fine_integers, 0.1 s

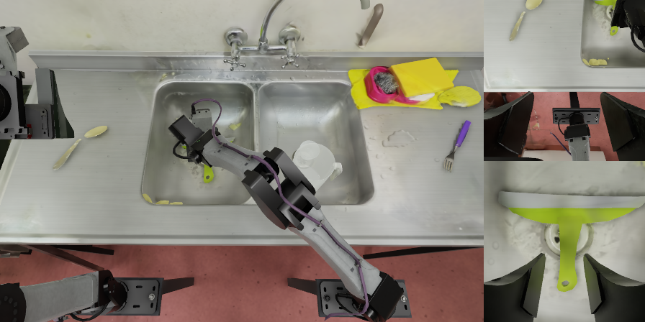R 423 122 51, 54 11 -84, 12 -99 -5, 49. L 276 338 469, 46 0 -89, 1 -100 0, 87. Camera 55 -5 870, 38 0 -92, 1 -100 0
42296,12233,5061,-29323,-1602,-8651,4932,27567,33837,46869,30495,91,7471,8700

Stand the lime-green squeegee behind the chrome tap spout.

42527,12097,4537,-29498,-1451,-8977,4846,27558,33838,46873,30496,92,7470,8700
